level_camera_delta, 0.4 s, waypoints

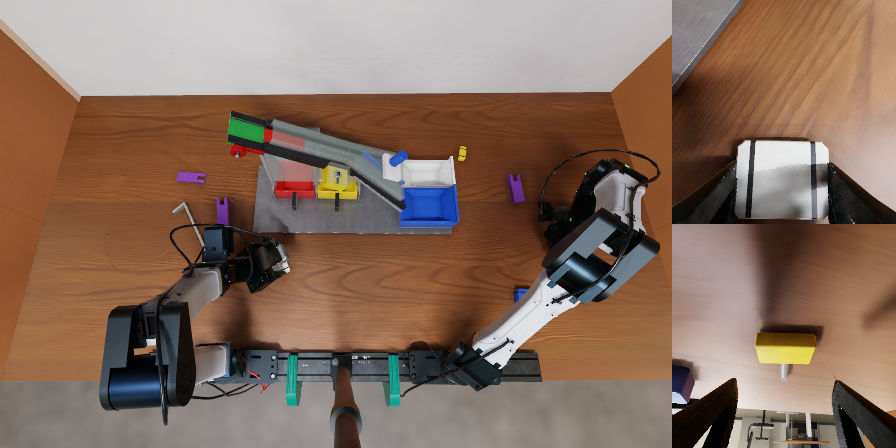R 554 846 206, 12 87 -48, 97 -1 24, 58. L -155 876 190, 57 78 27, 45 -2 -89, 51. Camera 891, -1 95 32, 100 1 0

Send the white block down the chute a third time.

R500500500500500500501 L488350558511463515459
